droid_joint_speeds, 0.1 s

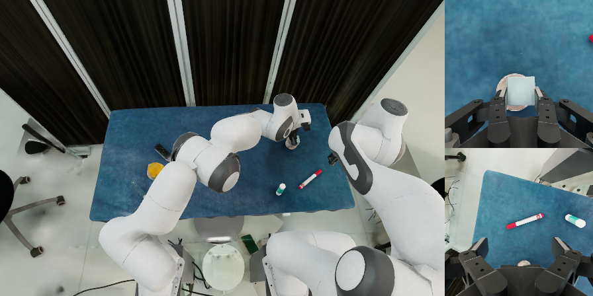R joints -1 -32 -29 -150 -17 120 100, 327 -443 282, 1 1 -100, -31 95 0, 85. L joints -37 54 -11 -77 -9 145 7, 537 -343 72, 2 -35 -94, -100 -5 0, 33. Camera -89 13 1160, 47 -1 -88, -1 -100 1

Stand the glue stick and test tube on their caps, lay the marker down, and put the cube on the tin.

[0.00, 0.00, 0.00, 0.00, 0.00, 0.00, 0.00, 0.00, 0.00, -0.01, -0.01, -0.02, 0.00, 0.01, 0.00, 1.00]
